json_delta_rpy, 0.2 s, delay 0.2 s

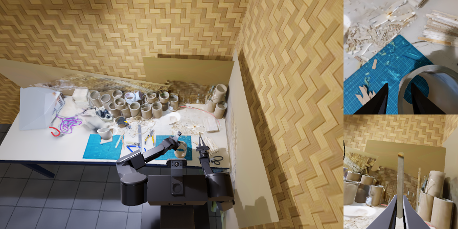R 436 -198 180, 85 15 51, 7 -98 18, 8. L 431 -27 125, 45 -46 -76, -71 -70 0, 33. Camera -193 19 1435, 56 0 -83, -1 -100 -1

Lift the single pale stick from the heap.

{"right": {"position": {"x": 0.0, "y": -0.1, "z": -0.4}, "grip": 0.06}, "left": {"position": {"x": 0.2, "y": -0.1, "z": 2.0}, "rotation": {"roll": 0.4, "pitch": 0.0, "yaw": -0.1}, "grip": 0.34}}
